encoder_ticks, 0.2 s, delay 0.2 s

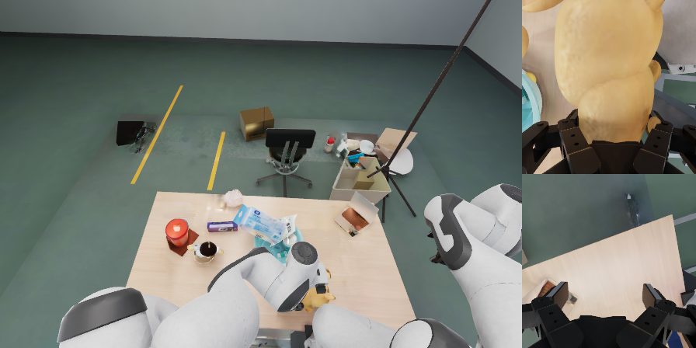R joints -19 -27 -27 -140 -13 115 26, 270 -566 310, 0 0 -100, -95 32 0, 85. L joints -21 -20 -49 -156 -32 139 -3, 140 -107 154, -10 -4 -99, -99 -11 10, 63. Camera -44 24 1064, 63 1 -78, 4 -100 2
1827,1740,1740,449,1895,3361,2339,85,1812,1821,1493,268,1679,3624,2010,63

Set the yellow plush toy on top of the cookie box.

1827,1740,1740,449,1895,3361,2339,85,1812,1858,1490,230,1664,3688,2029,25
